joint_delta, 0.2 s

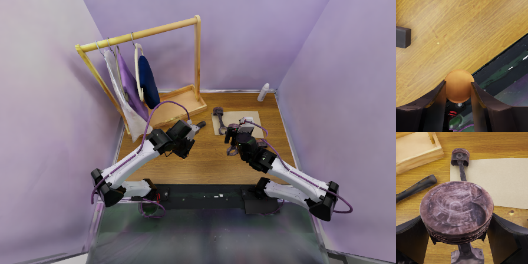R joints 50 52 44 -15 42 21, 266 -148 242, 95 10 -31, 8 -99 -8, 70. L joints -48 72 73 -64 1 -12, 168 102 207, 29 -36 -89, -62 -78 12, 31. Camera -143 40 976, 49 0 -87, -1 -100 0

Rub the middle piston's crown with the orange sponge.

R444539543307518597460 L479495424564449425469
